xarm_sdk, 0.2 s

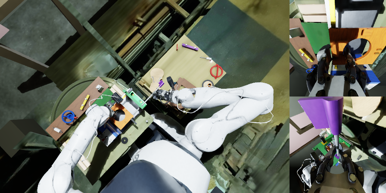R 264 -286 155, 65 32 -68, -73 1 -69, 9. L 391 -18 154, 0 -17 -98, -100 0 0, 39. Camera 231 -151 1132, 7 -8 -99, -73 -68 0
right.set_servo_cartesian([264.2, -286.1, 154.8, -134.8, 14.0, -77.4])
right.set_gripper_position(66)
left.set_servo_cartesian([391.0, -18.1, 154.3, -179.8, -10.0, -90.1])
left.set_gripper_position(278)

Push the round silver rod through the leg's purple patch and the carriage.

right.set_servo_cartesian([264.4, -279.5, 154.8, -134.9, 13.9, -77.4])
right.set_gripper_position(0)
left.set_servo_cartesian([390.9, -18.1, 154.3, -179.7, -10.0, -90.0])
left.set_gripper_position(0)
